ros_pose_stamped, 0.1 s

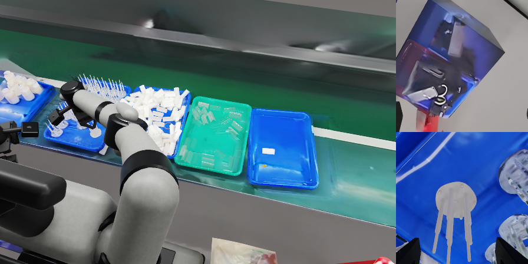R 401 272 92, 0 0 -100, 65 76 0, 54. L 176 371 187, 0 -1 -100, -82 -57 0, 89. Camera -69 -275 932, 53 15 -83, 27 -96 0
right_pose: {position: {x: 0.4013, y: 0.2718, z: 0.0921}, orientation: {x: 0.348, y: 0.938, z: -0.002, w: 0.000}}
right_gripper: {position: 0.0541}
left_pose: {position: {x: 0.1757, y: 0.3708, z: 0.1874}, orientation: {x: 0.886, y: -0.464, z: 0.002, w: 0.003}}
left_gripper: {position: 0.0890}

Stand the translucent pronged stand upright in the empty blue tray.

right_pose: {position: {x: 0.3986, y: 0.2731, z: 0.0767}, orientation: {x: 0.355, y: 0.935, z: -0.003, w: 0.001}}
right_gripper: {position: 0.0551}
left_pose: {position: {x: 0.1755, y: 0.3707, z: 0.1875}, orientation: {x: 0.886, y: -0.463, z: 0.002, w: 0.003}}
